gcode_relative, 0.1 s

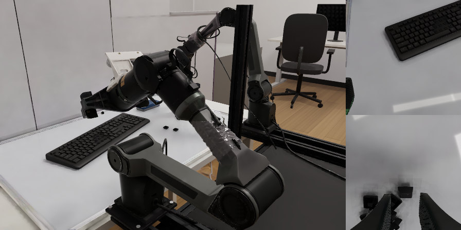R 342 -283 63, 3 0 -100, -35 -94 -1, 24. L 103 291 253, 83 -10 -55, -15 -99 -5, 100. Camera -427 667 480, 61 -70 -36, -75 -66 0

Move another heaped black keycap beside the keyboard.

T1 G91 G1 X0.7 Y0.1 Z-5.3 A0.1 B0.6 C0.1 S23.7
